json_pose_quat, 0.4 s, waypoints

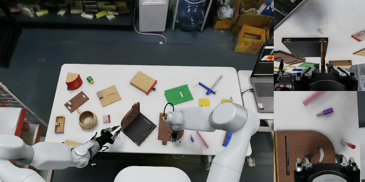R 447 -184 15, 2 1 -100, -100 8 -2, 65. L 459 119 94, 66 -56 -50, 65 76 0, 20. Camera 48 -13 1338, 46 3 -89, 3 -100 -2
{"right": {"position": [0.447, -0.184, 0.015], "rotation": [0.010, -0.679, 0.734, -0.006], "gripper": 0.065}, "left": {"position": [0.459, 0.119, 0.094], "rotation": [0.469, 0.298, 0.813, -0.171], "gripper": 0.020}}

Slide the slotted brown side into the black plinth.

{"right": {"rotation": [0.011, -0.680, 0.733, -0.005], "gripper": 0.024}, "left": {"rotation": [0.469, 0.298, 0.814, -0.171]}}
